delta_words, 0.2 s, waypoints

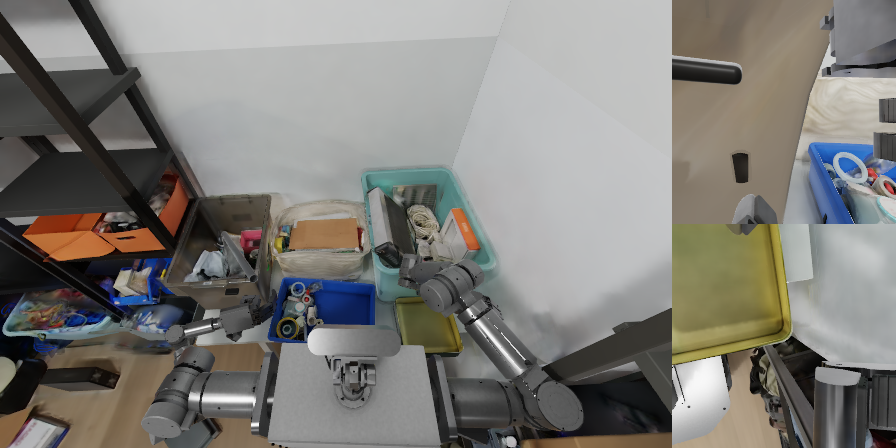R 448 993 409, 0 100 2, -73 -1 68, 124, tips -60 -28 152, -103 -169 146, -79 -190 142, -6 -90 64. L -362 1038 487, -13 60 79, 84 -36 41, 100, tips -60 60 143, -82 171 130, -61 199 127, -11 105 32. Camera 1214, -2 75 66, 100 3 0

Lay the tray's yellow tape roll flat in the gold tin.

R right 2 up 1 away 1 tipaway 0 L right 12 down 4 near 1 tipnear 3 ccw 3 tipright 2 close 6t500504498i504493500m504493502r500500500
